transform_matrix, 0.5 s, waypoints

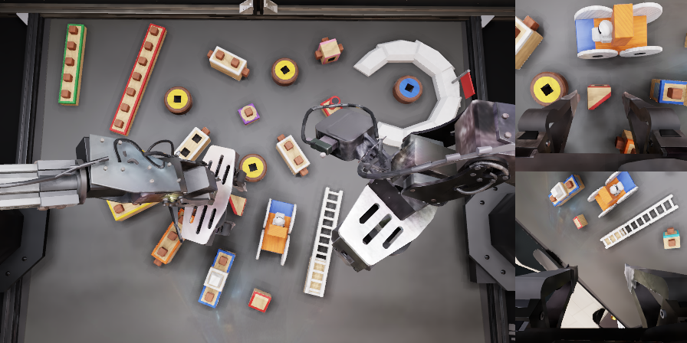R -12 -120 238, -30 25 -92, 58 -72 -38, 50. L 40 39 43, -8 -25 -97, -96 28 0, 55. Camera 3 0 712, 14 0 -99, 0 -100 0
right matrix: 0.755 0.584 -0.297 -0.012 0.652 -0.716 0.249 -0.120 -0.067 -0.382 -0.922 0.238; gripper: 0.050
left matrix: -0.272 -0.959 -0.077 0.040 -0.927 0.282 -0.247 0.039 0.259 0.004 -0.966 0.043; gripper: 0.055

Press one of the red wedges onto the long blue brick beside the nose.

right matrix: 0.755 0.585 -0.297 -0.012 0.652 -0.716 0.249 -0.120 -0.067 -0.382 -0.922 0.239
left matrix: -0.279 -0.957 -0.081 0.037 -0.927 0.290 -0.236 0.037 0.249 0.010 -0.968 0.021; gripper: 0.056
